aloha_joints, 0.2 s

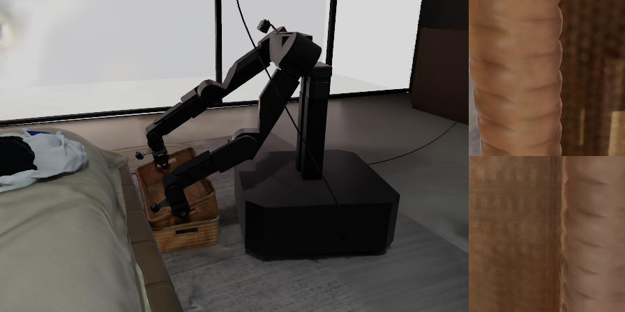R joints -57 -4 9 0 4 4 72, 636 -183 243, -25 -19 -95, 23 -96 13, 48. L joints 31 -3 -6 31 28 6 -76, 543 160 163, -22 -34 -91, 26 -92 28, 47. Torso joints 284. Base. Camera 468 1635 941, -8 -94 -34, -100 9 0
[0.549, -0.047, -0.096, 0.537, 0.493, 0.108, -1.327, 0.47, -0.988, -0.065, 0.161, -0.002, 0.076, 0.062, 1.262, 0.48, 0.284, 0.000, 0.000, 0.000]

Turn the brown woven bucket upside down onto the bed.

[0.549, -0.047, -0.097, 0.520, 0.491, 0.107, -1.315, 0.04, -0.986, -0.059, 0.166, -0.003, 0.080, 0.055, 1.254, 0.04, 0.284, 0.000, 0.000, 0.000]
